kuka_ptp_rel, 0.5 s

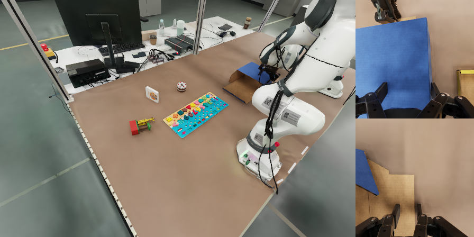R joints 47 16 -5 -143 24 164 17, 366 -210 15, 0 12 -99, 3 -99 -12, 35. L joints -84 14 21 -135 -3 168 30, 286 -4 120, 20 -27 -94, -98 0 -21, 80. Camera -58 1153 752, 48 -46 -75, -63 -77 8

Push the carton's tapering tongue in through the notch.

R: PTP_REL {A1 0.85, A2 0.49, A3 -0.31, A4 1.02, A5 -0.28, A6 -0.68, A7 0.92}
L: GRIP(80.2)
